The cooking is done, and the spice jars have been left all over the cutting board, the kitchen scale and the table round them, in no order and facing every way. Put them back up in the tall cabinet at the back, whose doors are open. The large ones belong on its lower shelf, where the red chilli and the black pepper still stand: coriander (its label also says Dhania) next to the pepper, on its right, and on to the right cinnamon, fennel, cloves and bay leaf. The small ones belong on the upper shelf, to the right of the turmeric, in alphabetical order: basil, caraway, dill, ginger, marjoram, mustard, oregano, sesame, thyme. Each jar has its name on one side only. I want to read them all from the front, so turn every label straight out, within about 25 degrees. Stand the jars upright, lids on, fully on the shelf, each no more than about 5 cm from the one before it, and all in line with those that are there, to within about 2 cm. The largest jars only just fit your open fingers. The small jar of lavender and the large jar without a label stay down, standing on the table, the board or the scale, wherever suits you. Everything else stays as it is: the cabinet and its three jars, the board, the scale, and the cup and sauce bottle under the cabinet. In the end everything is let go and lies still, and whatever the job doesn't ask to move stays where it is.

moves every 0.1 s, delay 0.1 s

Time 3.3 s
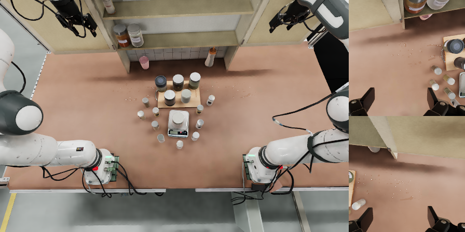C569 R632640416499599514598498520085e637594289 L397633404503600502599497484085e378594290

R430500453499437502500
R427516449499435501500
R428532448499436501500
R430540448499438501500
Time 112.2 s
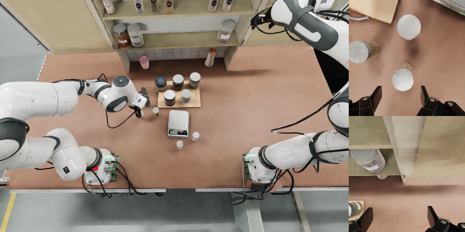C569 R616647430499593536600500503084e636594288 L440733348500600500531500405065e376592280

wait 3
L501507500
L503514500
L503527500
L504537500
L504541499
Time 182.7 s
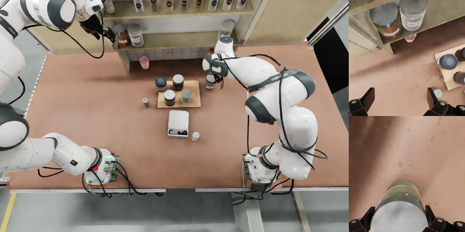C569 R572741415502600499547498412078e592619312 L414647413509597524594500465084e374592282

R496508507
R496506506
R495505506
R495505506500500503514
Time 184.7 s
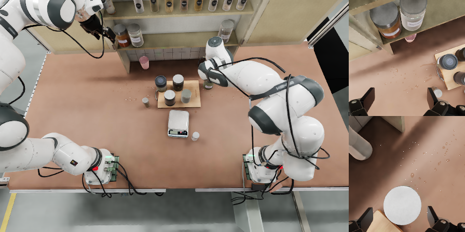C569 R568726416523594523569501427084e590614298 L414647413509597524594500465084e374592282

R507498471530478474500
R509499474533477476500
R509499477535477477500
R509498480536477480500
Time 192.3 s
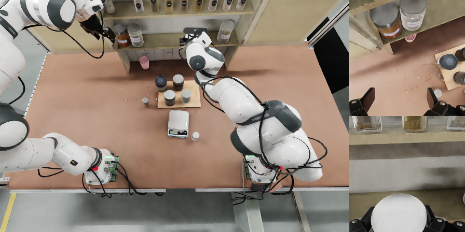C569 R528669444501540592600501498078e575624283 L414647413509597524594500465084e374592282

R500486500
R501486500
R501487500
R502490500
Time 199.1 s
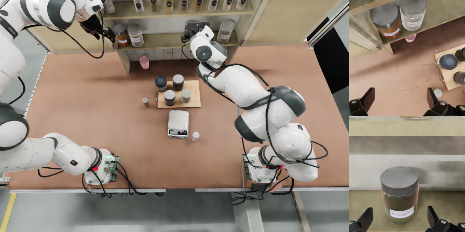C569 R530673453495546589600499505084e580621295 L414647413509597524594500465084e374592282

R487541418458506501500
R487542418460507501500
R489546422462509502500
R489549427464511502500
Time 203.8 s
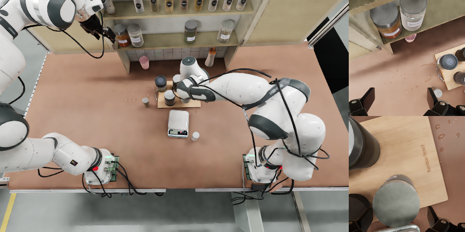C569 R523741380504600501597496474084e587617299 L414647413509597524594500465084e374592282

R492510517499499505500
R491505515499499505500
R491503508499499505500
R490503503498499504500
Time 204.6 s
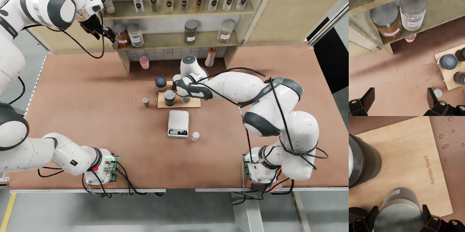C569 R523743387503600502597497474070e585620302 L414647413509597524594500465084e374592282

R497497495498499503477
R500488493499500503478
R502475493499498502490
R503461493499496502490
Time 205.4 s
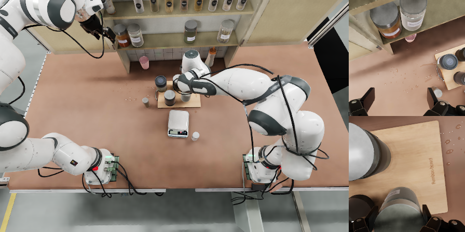C569 R523735387499600500600501492070e589616303 L414647413509597524594500465084e374592282

R579489530501447499490
R584496532501446499490
R582500531502446499490
R579502529502447500490
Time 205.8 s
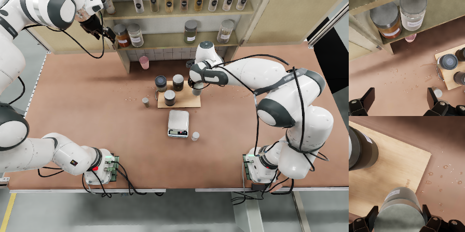C569 R545734399499600498590501544070e598613308 L414647413509597524594500465084e374592282

R576503527502449500490
R574504526502451500490
R566505523503458499490
R558505520503464499490
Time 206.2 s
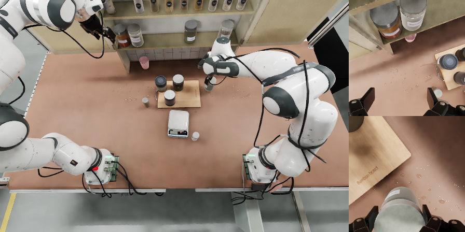C569 R568738410499600497556503583070e605613315 L414647413509597524594500465084e374592282

R541503513503476499490
R527502507503485498490
R514500502503492498490
R506498499503495498490
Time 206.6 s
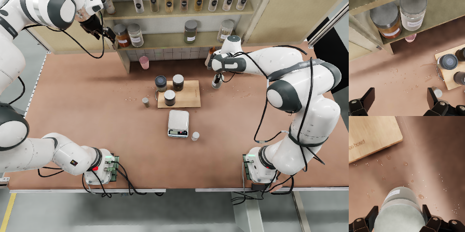C569 R581741415498600497535503594070e610613318 L414647413509597524594500465084e374592282

R503496498503497498490
R504495498502498498490
R505495498502498497490
R506495498502498497490
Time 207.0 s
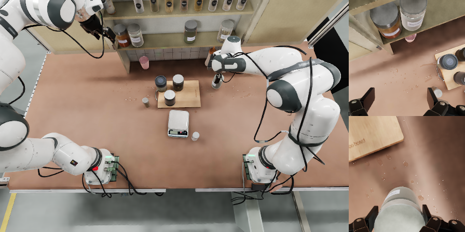C569 R581741415498600498533503594070e610613319 L414647413509597524594500465084e374592282

R505495498502499498490
R503495497
R502495496
R501495496
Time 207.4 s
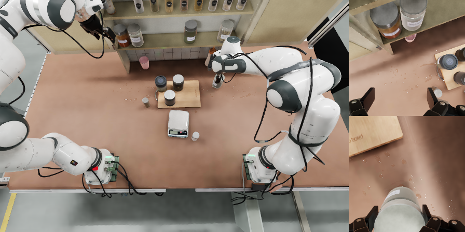C569 R582741416500600499531501595070e610613318 L414647413509597524594500465084e374592282

R500496496
R500497498
hold
hold
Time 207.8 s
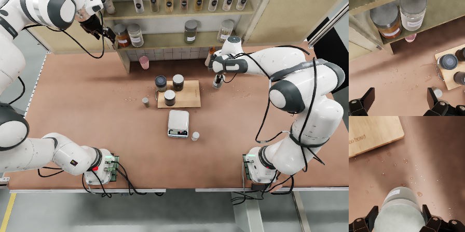C569 R582740415500600500531500595070e611611317 L414647413509597524594500465084e374592282

R500502501
R500502501
R500502501
R499502502
R499501502
R499501502
R499502502
R499508503
R499515504
R499519504
R499521504
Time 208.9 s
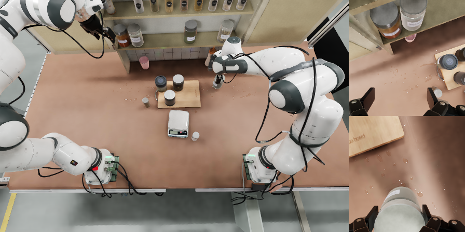C569 R582740415500600500532500595070e611612317 L414647413509597524594500465084e374592282

R498518503
R498515503
R498510503
R498507504
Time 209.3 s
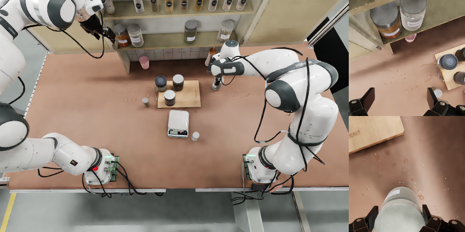C569 R582746414501600500531500595070e609614319 L414647413509597524594500465084e374592282

R498504504
R498503504
R498503504500501502515
R497503504500501502515
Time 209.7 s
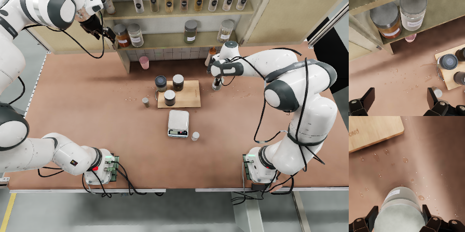C569 R582747414501600500531499595070e609614320 L414647413509597524594500465084e374592282

R498502503499501502515
R497502502499501501510
R497498500
R498494498
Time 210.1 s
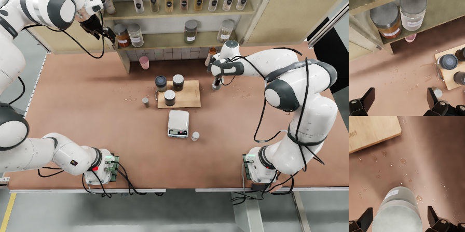C569 R582747416501600501532499595084e610614320 L414647413509597524594500465084e374592282

R500487495
R502481493
R503472492
R504464492
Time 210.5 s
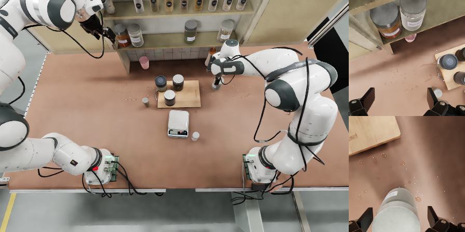C569 R582745416500600501532499595084e610614320 L414647413509597524594500465084e374592282

R503464492499513500500
R502467492499526499500
R500477490499545499500
R496485488498558498500
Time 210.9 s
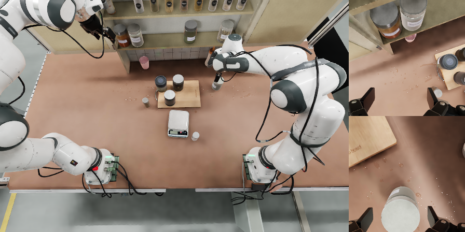C569 R581736416498600501547500588084e612611317 L414647413509597524594500465084e374592282

R491491486498566498500
R488495485498570499500
R487496485501570500500
R487498486504570501500
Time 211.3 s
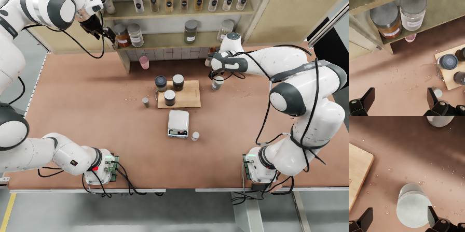C569 R577734414499600501592500538084e610610314 L414647413509597524594500465084e374592282

R490500486513563500500
R492502486520557498500
R496502483524548493500
R499500481524539490500
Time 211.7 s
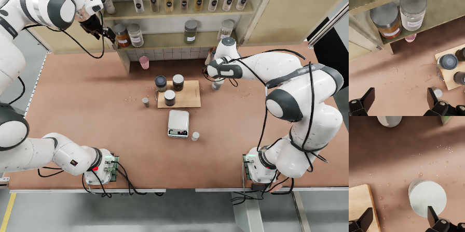C569 R572734414504599514596499473084e604609309 L414647413509597524594500465084e374592282

R501497483518527492500
R502497486519525489500
R505498492522526485500
R505499496525529478500
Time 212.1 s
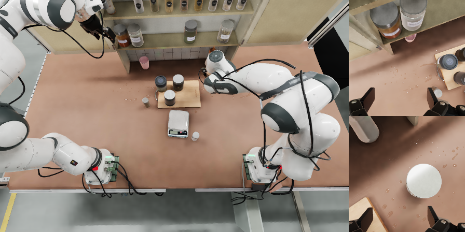C569 R569734409520594528581500442084e596610299 L414647413509597524594500465084e374592282

R502501496526529474500
R499498500526527469500
R497494507527526465500
R497491512526518463500
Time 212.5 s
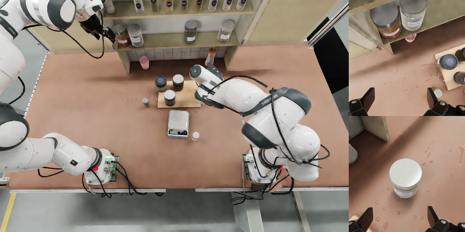C569 R569737403550580534558498419084e581620290 L414647413509597524594500465084e374592282

R496489515525511464500
R496488516520504471500
R495485513516501478500
R497480512511499486500
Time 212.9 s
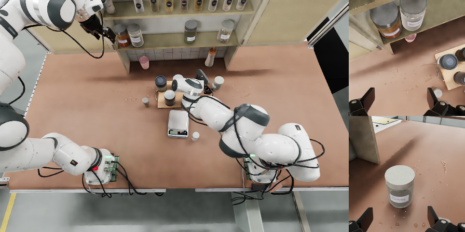C569 R567740403576554537546497411084e565641286 L414647413509597524594500465084e374592282

R499476510508499491500
R501473508506499494500
R503474506505499496500
R503476505505499496500
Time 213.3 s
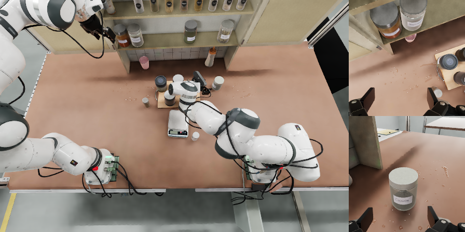C569 R566741405579547539545498411084e563648286 L414647413509597524594500465084e374592282

R503478504504499496500
R502482501503499497500
R501489499
R501495498
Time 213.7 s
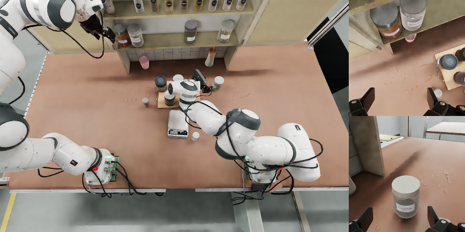C569 R566736406580544541546499411084e563648285 L414647413509597524594500465084e374592282

R502499498
R503501498
R504502499
R503501499
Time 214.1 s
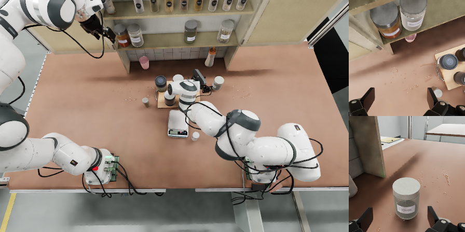C569 R566735406580542542546500411084e562648284 L414647413509597524594500465084e374592282

R502501499
hold
hold
hold
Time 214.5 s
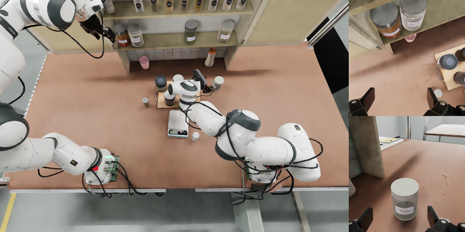C569 R567735406581542541546500411084e562647284 L414647413509597524594500465084e374592282

hold
hold
hold
hold
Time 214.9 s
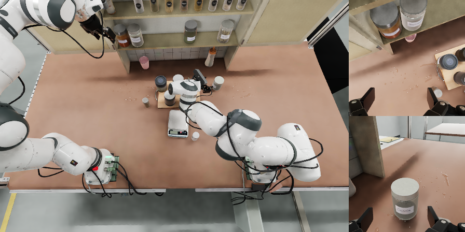C569 R567735406580543542546500411084e563647284 L414647413509597524594500465084e374592282

hold
hold
R504507503
R509514506
R523523511
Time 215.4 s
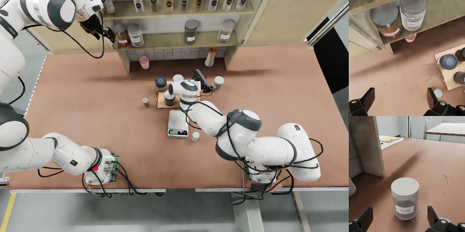C569 R567735406580543542547500411084e563647284 L414647413509597524594500465084e374592282

R535529517
R542529522
R544525525
R538518524
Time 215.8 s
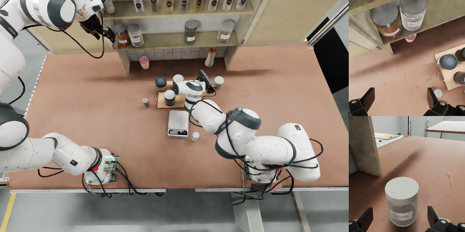C569 R576741409579544542547500412084e563647286 L414647413509597524594500465084e374592282

R532513522
R524508519
R520505517
R515502514
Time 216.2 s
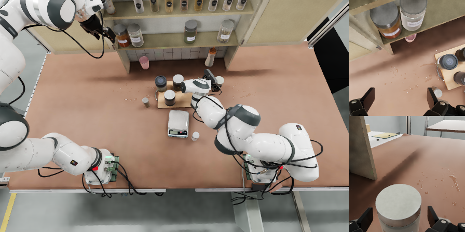C569 R586745413580545541546499411084e563648290 L414647413509597524594500465084e374592282

R512501513
R508499511
R505499510
R504499509502500498463
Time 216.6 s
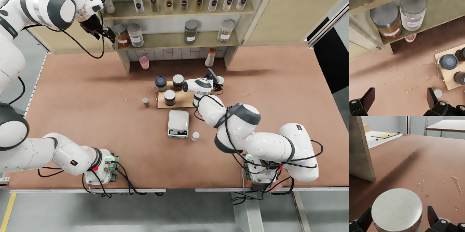C569 R589746415579545541546499411084e564648291 L414647413509597524594500465084e374592282

R503500509502500498463
R503500509502500498463
R503499509501500498477
R502491506501500498477
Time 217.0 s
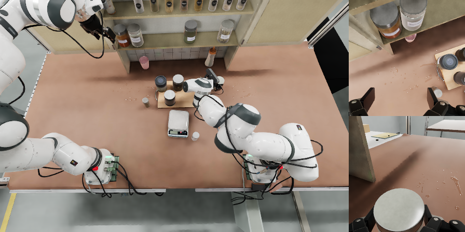C569 R589746415580544541546499411071e564648291 L414647413509597524594500465084e374592282

R501483502501500499477
R495466501501496499490
R490450500501491499490
R482431505499479500490
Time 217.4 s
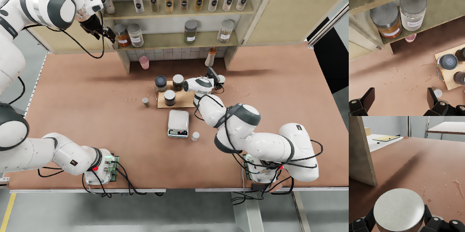C569 R590742417579542544548501412071e564647290 L414647413509597524594500465084e374592282

R476419507497470500490
R473414510495464501490
R473415511494462501490
R472420513493461501490
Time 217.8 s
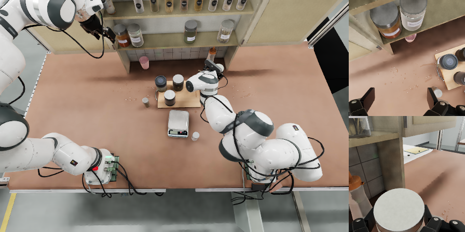C569 R580718426562538568573502432071e567637280 L414647413509597524594500465084e374592282

R470423516493460501490
R467424520494460500490
R464423524496460499490
R465428526497462499490
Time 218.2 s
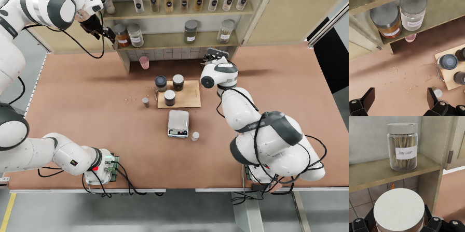C569 R570694433528541587595501469071e574624275 L414647413509597524594500465084e374592282

R467432528498465499490e538465535
R474446527499473499490
R478454526500480500490
R483464520501488500490
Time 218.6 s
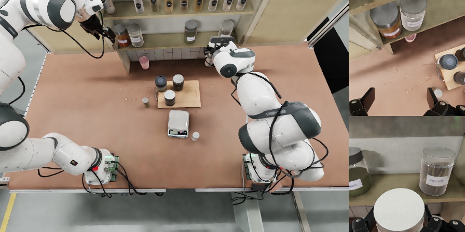C569 R563681438501544590600500499071e581617281 L414647413509597524594500465084e374592282

R484474513502493500490
R485480508502496500490
R486483506502497500490
R488483506502497500490
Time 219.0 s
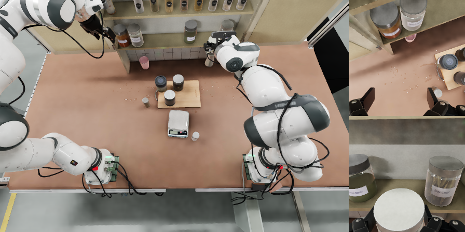C569 R562676441493545589600500507071e585614286 L414647413509597524594500465084e374592282

R490482507502498500490
R493483507
R497488506
R500494504
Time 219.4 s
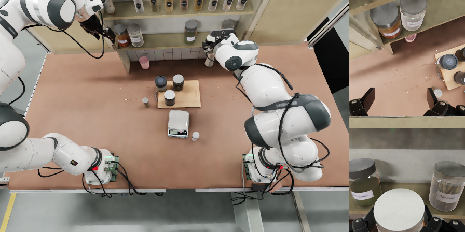C569 R559673442491543590600500510071e586613286 L414647413509597524594500465084e374592282

R502499501
R501502500
R500503499
R500504499
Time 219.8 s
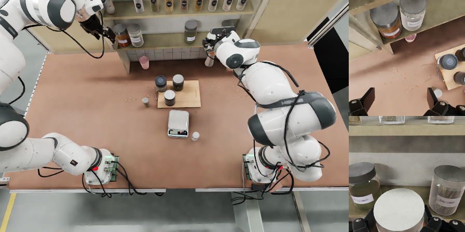C569 R559671443491543590600501510071e588612287 L414647413509597524594500465084e374592282

R500503499
R501502499
R502501500
R502501500
R502501500
R502501499
R500502509
R498503518
R495504535
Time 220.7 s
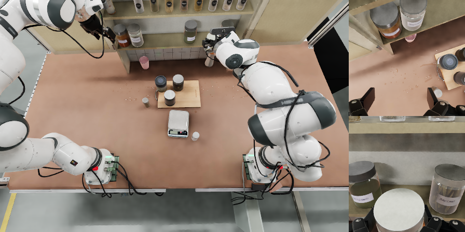C569 R559672443492544590600500509071e588612288 L414647413509597524594500465084e374592282

R492501549
R490498559
R489495562
R489494556
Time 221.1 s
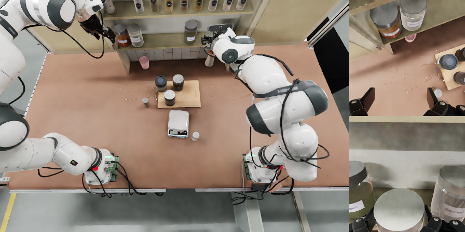C569 R559676456493544589600498508071e590614300 L414647413509597524594500465084e374592282

R489495549
R491500534
R492506522
R494511510
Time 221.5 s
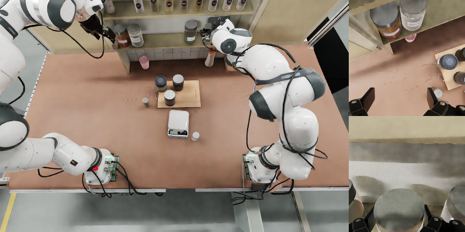C569 R558675469492543590600499510071e596617312 L414647413509597524594500465084e374592282

R495514504
R494513502
R494510502
R494507502
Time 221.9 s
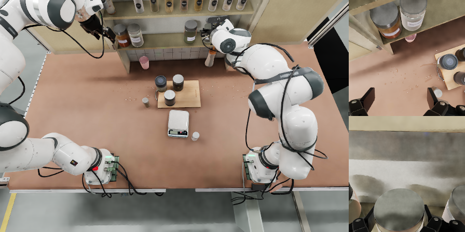C569 R558677470492544590600498510071e596618314 L414647413509597524594500465084e374592282

R495505503
R495505503
R495505502
R496504502
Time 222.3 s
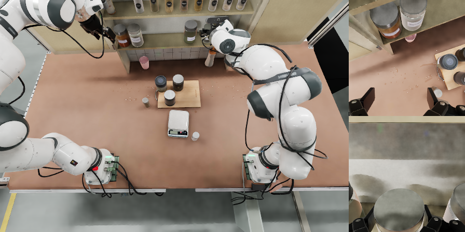C569 R558677470492544590600499509071e595618314 L414647413509597524594500465084e374592282

R498502502
R499501501
hold
hold
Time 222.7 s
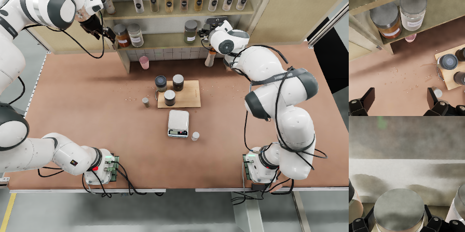C569 R557678471492543590600500510071e594620314 L414647413509597524594500465084e374592282

hold
R502502498500500500514
R502503496500500500513
R504502492500500500513
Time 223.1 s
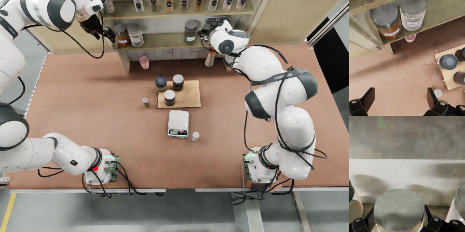C569 R557678471491543590600500510074e594620314 L414647413509597524594500465084e374592282

R505502489499500500509
R506504485
R508507483
R509509479
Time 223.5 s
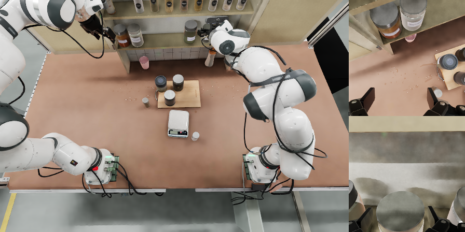C569 R556676470491541591599501510084e592620312 L414647413509597524594500465084e374592282

R509510477
R509511471
R509512466
R511512456497501498500
